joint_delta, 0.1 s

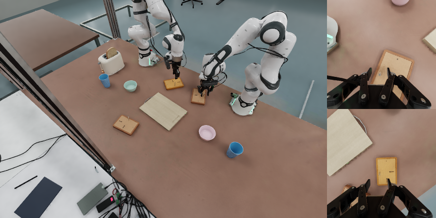R joints 52 0 22 -140 1 139 114, 120 -65 145, -2 -3 -100, -63 -78 3, 61. L joints -37 1 -46 -160 26 147 -153, 73 220 42, 22 22 -95, 72 -70 0, 56. Camera 1017 493 1056, -48 -37 -80, -60 80 -1

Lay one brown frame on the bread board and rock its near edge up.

R500500500500500500500499 L500502500505501495500499
